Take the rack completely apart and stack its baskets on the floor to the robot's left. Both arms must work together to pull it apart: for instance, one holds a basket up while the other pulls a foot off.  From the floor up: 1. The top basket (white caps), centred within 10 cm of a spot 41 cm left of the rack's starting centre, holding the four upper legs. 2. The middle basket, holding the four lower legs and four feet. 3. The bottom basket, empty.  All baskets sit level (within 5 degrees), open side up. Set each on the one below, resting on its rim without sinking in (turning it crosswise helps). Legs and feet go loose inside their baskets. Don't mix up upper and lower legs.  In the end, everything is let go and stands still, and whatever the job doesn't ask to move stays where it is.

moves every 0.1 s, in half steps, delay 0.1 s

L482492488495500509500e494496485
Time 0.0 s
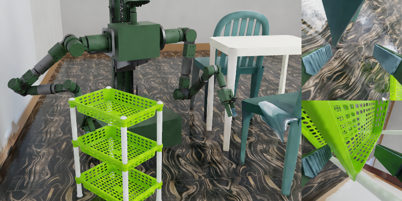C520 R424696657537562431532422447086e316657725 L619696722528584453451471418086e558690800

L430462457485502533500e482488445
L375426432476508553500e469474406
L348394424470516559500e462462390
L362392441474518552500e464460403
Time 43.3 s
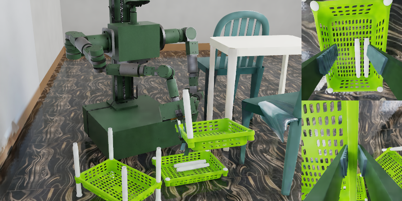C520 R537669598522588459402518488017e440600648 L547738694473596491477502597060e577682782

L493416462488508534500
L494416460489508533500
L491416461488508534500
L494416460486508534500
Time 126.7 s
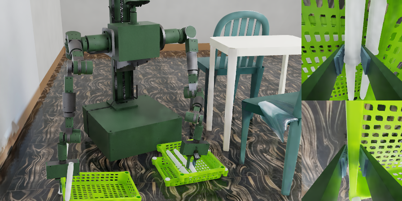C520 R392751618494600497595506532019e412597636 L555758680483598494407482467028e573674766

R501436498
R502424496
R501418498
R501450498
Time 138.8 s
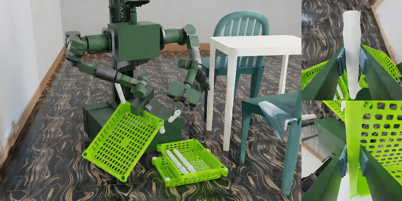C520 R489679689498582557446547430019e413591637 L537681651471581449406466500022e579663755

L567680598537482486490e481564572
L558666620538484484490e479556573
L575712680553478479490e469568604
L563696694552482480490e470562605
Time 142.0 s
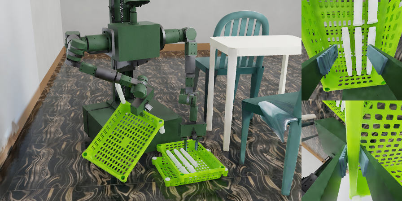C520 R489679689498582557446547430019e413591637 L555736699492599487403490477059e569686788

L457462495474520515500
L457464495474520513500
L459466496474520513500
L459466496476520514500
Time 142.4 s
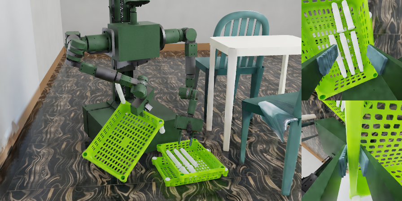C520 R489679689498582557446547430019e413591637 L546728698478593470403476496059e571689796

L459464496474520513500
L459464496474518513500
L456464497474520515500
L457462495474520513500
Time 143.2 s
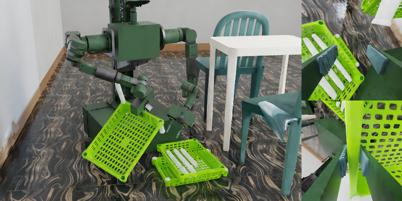C520 R489679689498582557446547430019e413591637 L527711695448568449415463538059e575690809

L459464496474520515500
L459462496474518513500
L477478497486510508500
L496496500
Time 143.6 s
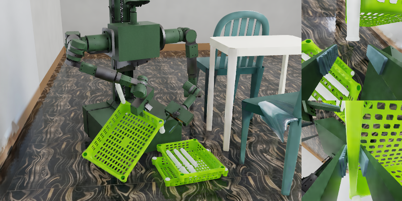C520 R489679689498582557446547430019e413591637 L519704694435554446424463554059e578690812

hold
hold
hold
L491500491500500500485
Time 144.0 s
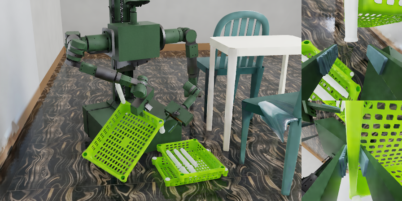C520 R489679689498582557446547430019e413591637 L519704694435554446424463554059e577690811

L485500481500500500485
L483500477497498501495
L487498482
L487498482
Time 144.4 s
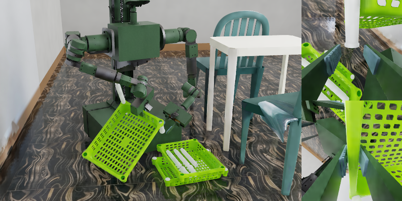C520 R489679689498582557446547430019e413591637 L516705690436553445424463553046e575690808

L486500479
L483500477499500502500
L487498482
L495498493497500501460
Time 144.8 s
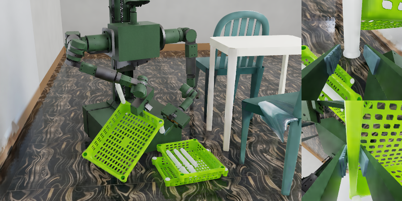C520 R489679689498582557446547430019e413591637 L514705686435553445424463553046e573690806

L498500499497500501460
L500500500500500500470
L500500500500500500473
L500500500500500500473
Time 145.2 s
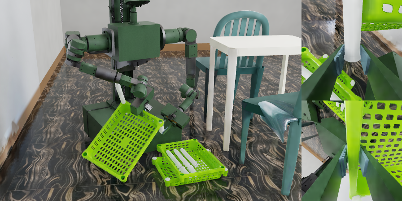C520 R489679689498582557446547430019e413591638 L513704685435552444424463554027e573690805

L500500500500500500473
L506510501495502493490
L511520504490504485490
L513524505488504484490
L511520504491504488490
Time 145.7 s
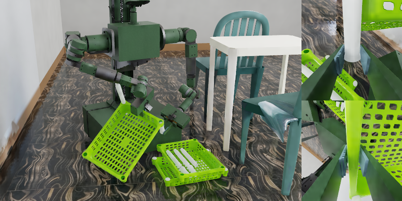C520 R489679689498582557445547430019e413591638 L514705685438551441423471556027e572691807

L512522507492494482490
L517528507492482473490
L510524507497488480490
L510522510501486482490
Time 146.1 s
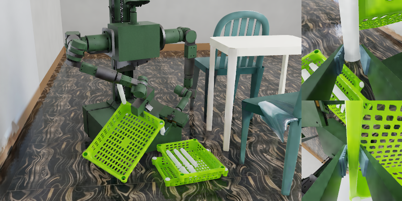C520 R490680689499583556446547430019e413591638 L515707685449554434416483551027e565692813

L519528511500476475490
L517536514499472472490
L510522510496472477490
L502514508500484488490
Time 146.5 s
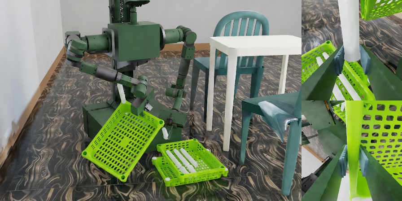C520 R489679689498582557446547430019e413591638 L521716688475563427406502534027e552693819

L537476504507492499490
L576444503512490502490
L549464502507494499490
L512490500
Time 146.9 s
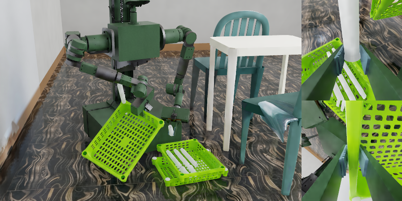C520 R489679689498582557446547430019e413591638 L530709689480567428404501528027e548693818

hold
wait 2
L502510496504500502490e505500491
L504534489514496503490e518498471
L511562481528492504490e533496443
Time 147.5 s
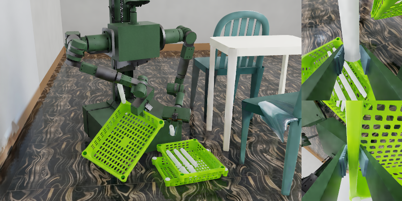C520 R489679689498582557446547430019e413591638 L530713688480570432404498527027e551692813

L527584476537488504490e546490420
L546594475544482503490e555484407
L566590479550474500490e559474396
L585572482550468495490e562464390
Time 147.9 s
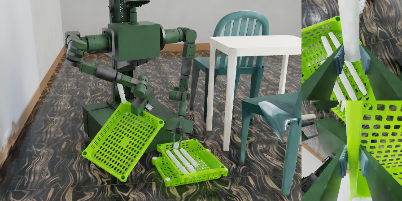C520 R489679689498582557446547430019e413591638 L539733684485589456401488510027e561689796

L597554489547464494490e558458397
L601534494542462493490e553452406
L592514498536464492490e546454420
L571502500526472494490e534462441
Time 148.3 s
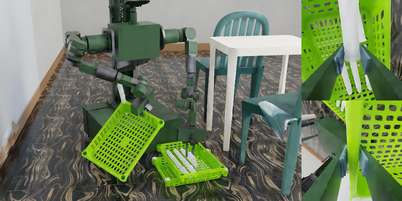C520 R489679689498582557446547430019e413591638 L559742684497599485402494479027e571681778

L543498501515484497490e522476464
L516498500505494498490e508490486
hold
hold
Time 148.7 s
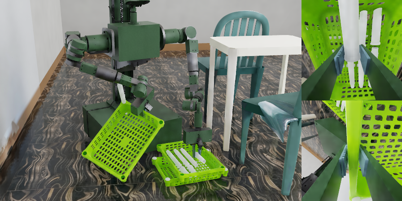C520 R489679689498582557446547430019e413591638 L564742684500600492404497472027e575677771

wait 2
L501510498e500498496
L502534496504498500490e500492487
L505558496509496500490e500484475
L511570497511494501490e499482472
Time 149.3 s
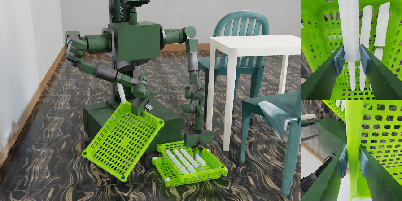C520 R489679689498582557446547430019e413591638 L565749684500600496405499470027e575676770

L513562500509492500490e498484474
L509538500504494500490e500490484
L504514500e499496493
hold
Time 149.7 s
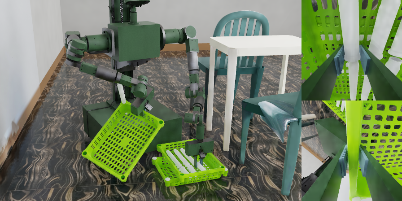C520 R489679689498582557446547430019e413591638 L567758684500600500406500466027e575673766

hold
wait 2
R507502490499504502490e502502501
R526502469495510502490e512504502
R550500438489516503490e524506506
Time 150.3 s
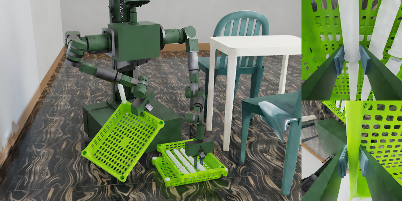C520 R491679686500583556443545432019e415591638 L567758684500600500406500466027e575673766

R565498415485524508490e536508508
R573496399484532509490e543510512
R575490391485536510490e549510515
R568488387486540513490e552510517
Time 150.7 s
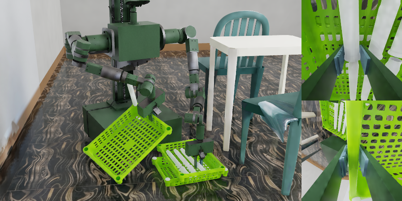C520 R506678664506589545425534442019e422593640 L567758684500600500406500466027e575673766

R557486395490544515490e551510519
R543488405491544516490e547510519
R530490420494540515490e544510519
R519494440498532512490e536508517
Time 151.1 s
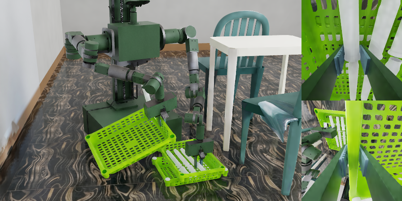C520 R515675645508593537409522465019e431594643 L567758684500600500406500466027e575673766

R510496460500524509490e527506513
R505496478501516507490e516504509
R501498494501506503490e505502503
hold
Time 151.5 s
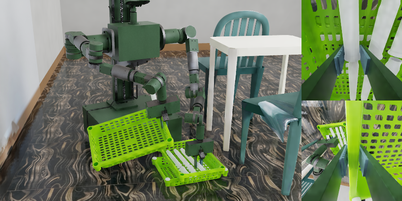C520 R517674637508593535403516480019e436596646 L567758684500600500406500466027e575673766

hold
hold
hold
hold
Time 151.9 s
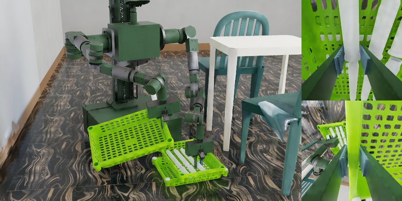C520 R517674638508593535403516480019e437596646 L567758684500600500406500466027e575673766

hold
L500502500500500500515
L500502500500500500515
L500500500500500500510
L500500500
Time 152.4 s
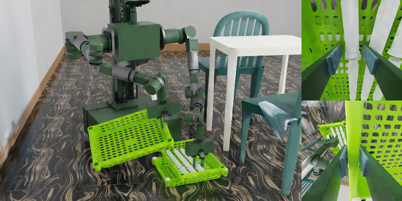C520 R517674638508593535403516480019e437596646 L567758684500600500406500466042e575673766

hold
hold
L496456498
L495410497499502502500
L487398491493510505517
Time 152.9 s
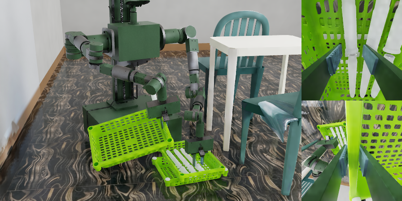C520 R517674638508593535403516480019e437596646 L565748683499600499405499467042e576674766

L477402488486514508517
L466410484483518511505
L459418480481522515500
L455420478480522516500
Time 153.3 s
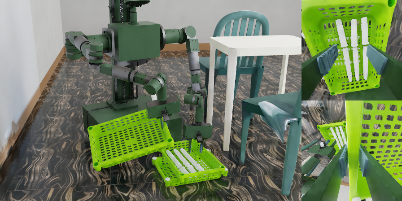C520 R517674638508593535403516480019e437596646 L560730680491599489403489479059e579674768

L458422477478522515500
L456420476477522517500
L458420477477522517500
L458422477478522515500
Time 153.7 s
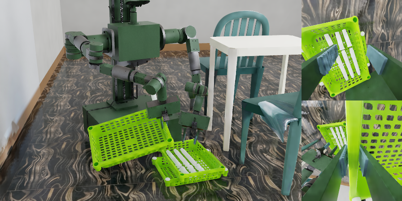C520 R517674638508593535403516480019e437596646 L549711675474593475404473501059e581674769

L455422478478522515500
L456422476478522515500
L456422476478522515500
L454418475477524517500
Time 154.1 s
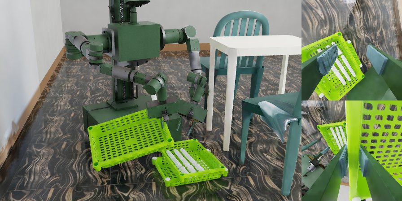C520 R517674638508593535403516480019e437596646 L540694669458584466409464523059e582672767

L455418478477524517500
L455420478478522515500
L455420478480522516500
L456418476480522516500
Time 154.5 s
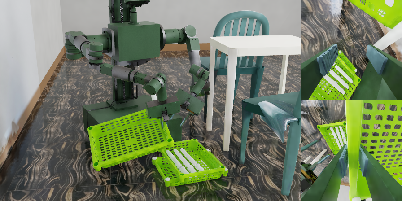C520 R517674638508593535403516480019e437596646 L530677665442572461420459545059e582668762

L456418476478522515500
L455418478478524515500
L455418478477524517500
L455418478477522517500
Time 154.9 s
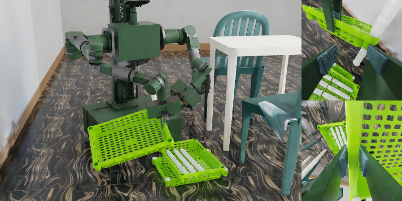C520 R517674638508593535403516480019e437596646 L521662660429559462433460562059e581664757

L453418477478522515500
L455418478478522515500
L455416478479522518500
L455418478480522516500
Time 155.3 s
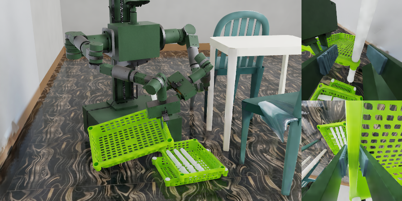C520 R517674638508593535403516480019e437596646 L511642655415541467452465581059e578656748

L455418478478524515500e500448459
L474452488488514509500e508466477
L495486497
hold
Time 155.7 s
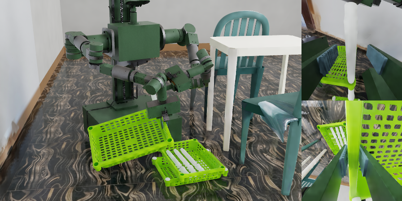C520 R517674638508593535403516480019e437596646 L505631652409531473464471588059e576650743

hold
hold
L489496494500500500485
L479494489500498500485
L475492487499498502495
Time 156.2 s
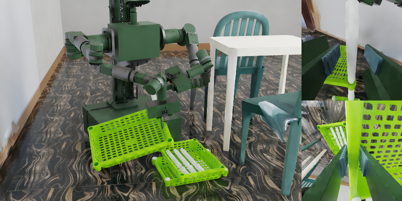C520 R517674638508593535403516480019e437596646 L503631651409531472463470588046e576649742

L486494492e515488494
L486494492e521484495
L483494489
L477490488
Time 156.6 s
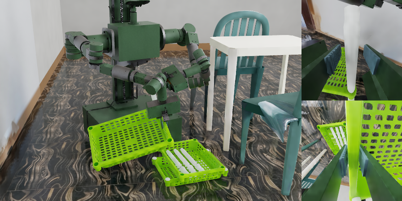C520 R517674638508593535403516480019e437596646 L499629648409531472463470588046e577647741

L486494492
L496498498500500500460e513494500
L500500500500500500460e515496501
L500500500500500500470
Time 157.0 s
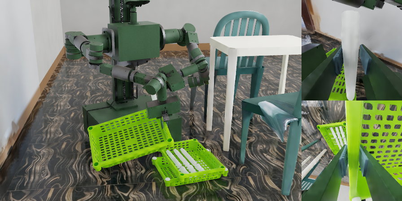C520 R517674638508593536403516480019e437596646 L497628647409530472463470588022e576645740

L500500500500500500478
L500500500500500500478
L500500500500500500479
L495478502485498494490
L487458502473498487490
L488458500476486482490
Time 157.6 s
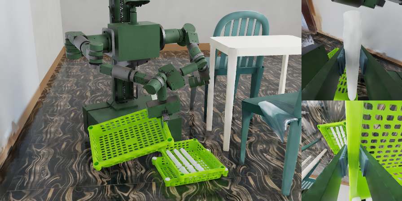C520 R517673638509593536403517480019e436596646 L496627648411534469460478589022e578645740

L492464498480474482490e528498506
L492468498484470484490e528498506
R499504497 L495472497485468485490
R499504497 L493470496485470485490
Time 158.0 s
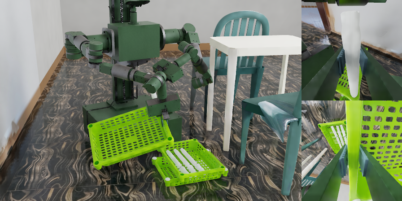C520 R517673638509593536403517481019e436595646 L496620647426540446439494579022e580645740

R498506499 L488468500489468487490
L495478497491466484490
L491472500491466484490e472480480
L495454538500476491490e483466477
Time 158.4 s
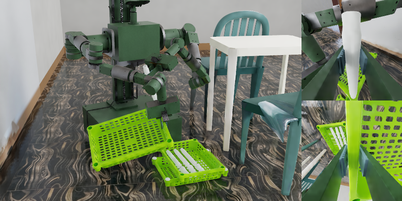C520 R517675638508593535403516480019e436596646 L494614646447542426421506561022e576643738

L497438576511488497490
L498462549507494499490
L498490512
hold
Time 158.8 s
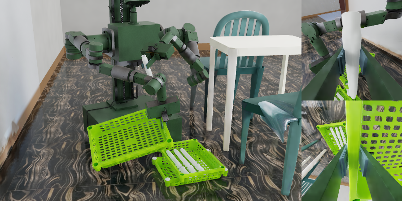C520 R517675638508593535403516480019e436596646 L493605656452546426418505556022e573637734

hold
hold
L515516492503496499490e503510506
L556564476514486503490e508540523
L608632465529472505490e513576548
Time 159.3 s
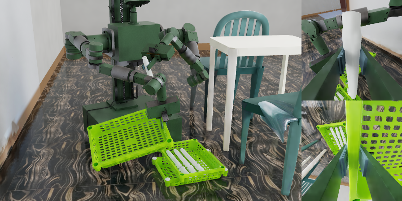C520 R517675638508593535403516480019e436596646 L498611654455549426415501553022e574643738

L650700472541460504490e513604573
L678762499553454504490e512624600
L685802546561452501490e506628619
L606682539537472499490e500572575
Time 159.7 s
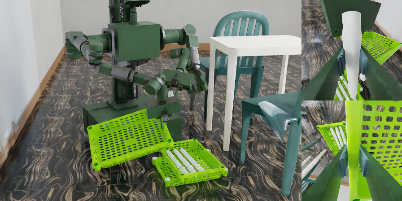C520 R517675638508593535403516480019e436596646 L534663654477574437403486519022e576663754

L599692574539472499490e497568585
L637764634555462496490e494588624
L591686604541476495490e495560588
L568652614537480495490e492544578
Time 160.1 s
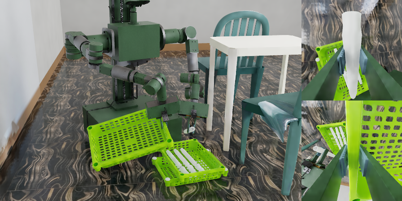C520 R517675638508593535403516480019e436596646 L556705674490591460401487495022e575679776

L585684658547474494490e489550603
L573668663544478494490e491544600
L539598608527488496490e492524564
L514536542510496499490e497508523
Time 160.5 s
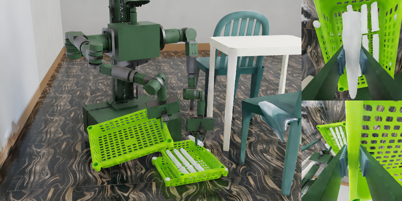C520 R517675638508593535403516480019e436596646 L569735702498599486403495478022e574686790

L501506507
hold
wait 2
L503514499503498499490e498498495
L506548497509492500490e491498488
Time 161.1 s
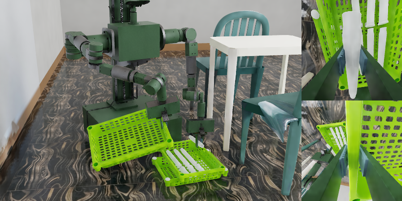C520 R517675638508593535403516480019e436596646 L570737703498599487403495478022e572687792

L510582499514488499490e484496480
L511596506517486498490e481496476
L506586510516488500490e483494477
L503558511512492500490e488496484
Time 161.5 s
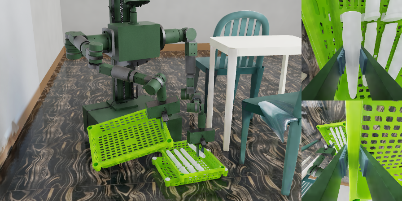C520 R517675638508593535403516480019e436596646 L572756704499600499405499468022e570686789

L501520503e495498493
hold
hold
hold
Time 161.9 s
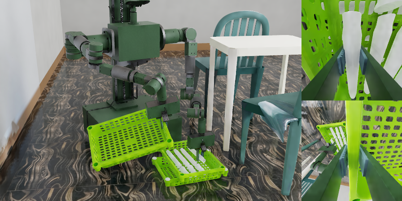C520 R517675638508593535403516480019e436596646 L572758705500600501406500467022e569686787

hold
L498500499500500500521
L498500499500500500521
L500500500500500500513
hold
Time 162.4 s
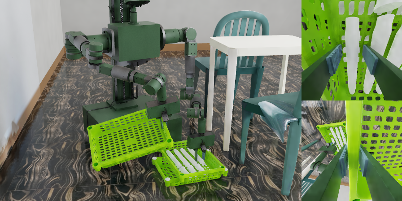C520 R517675638508593535403516480019e436596646 L572758705500600501406500467042e569686787

hold
hold
L498456499499502502500
L496410498
L483406489491510509518
